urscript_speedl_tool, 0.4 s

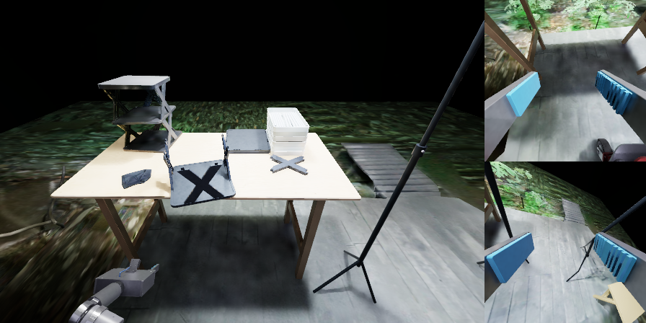R 826 482 311, 36 48 80, 90 -39 -17, 74. L -366 737 413, 0 67 74, 100 3 -3, 74. Base. Camera 545, 0 54 84, 100 0 0

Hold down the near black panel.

speedl(in_tool([0.133, -0.103, -0.015, 0.48, -0.36, -0.45]), a=5) # right
rq_move(0) # right
speedl(in_tool([0.000, 0.000, 0.000, 0.00, 0.00, 0.00]), a=5) # left
rq_move(0) # left
set_base([0.000, 0.000, 0.000])
